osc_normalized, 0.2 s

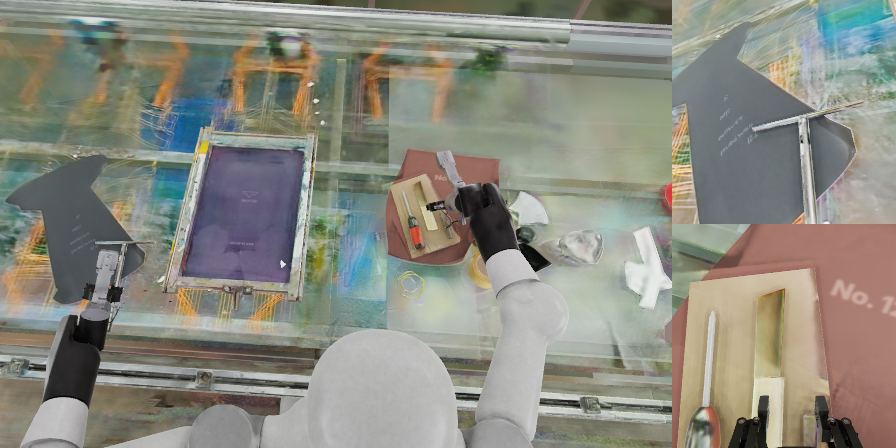R 680 -238 54, 43 12 -89, 30 -95 1, 39. L 356 686 83, 61 38 -69, 7 -90 -43, 31. Camera 23 53 1254, 43 1 -90, 6 -100 1

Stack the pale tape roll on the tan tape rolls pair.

[-0.162, -0.279, 0.067, -0.009, 0.009, 0.082, -0.15, 0.000, 0.000, 0.000, 0.000, 0.000, 0.000, 0.11]
